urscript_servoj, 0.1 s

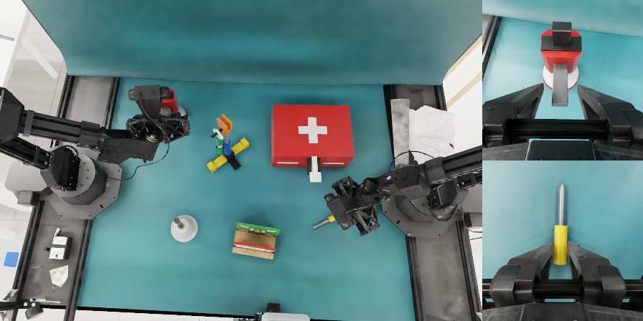R joints 5 -11 71 32 15 -52, -48 -254 16, -17 29 -94, 88 48 -1, 15. L joints 4 -11 47 -130 -67 61, 165 241 140, 70 8 -71, 12 -99 1, 41. Camera -254 9 988, 34 2 -94, 5 -100 0
servoj([0.0859, -0.1974, 1.2320, 0.5540, 0.2573, -0.9139]) # right
rq_move(195) # right
servoj([0.0750, -0.1987, 0.8261, -2.2642, -1.1630, 1.0663]) # left
rq_move(89) # left

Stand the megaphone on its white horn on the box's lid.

servoj([0.0588, -0.3588, 1.2211, 0.3624, 0.3995, -0.7244]) # right
rq_move(255) # right
rq_move(88) # left
